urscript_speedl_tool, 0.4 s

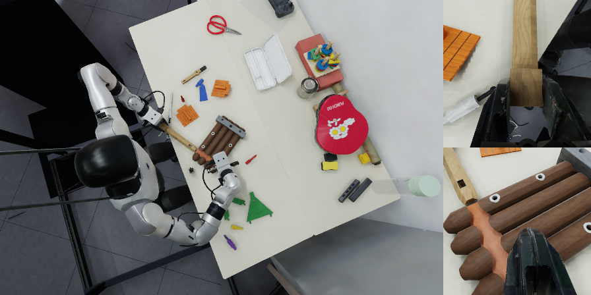R -17 990 155, -35 57 74, 91 0 42, 0. L -244 1013 279, 57 71 -41, -58 0 -82, 26. Camera 1040, 0 98 19, 100 0 0

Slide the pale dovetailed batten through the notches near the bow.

speedl(in_tool([0.000, 0.000, 0.000, 0.00, 0.00, 0.00]), a=5) # right
rq_move(255) # right
speedl(in_tool([0.023, 0.002, 0.024, 0.00, 0.00, 0.00]), a=5) # left
rq_move(214) # left
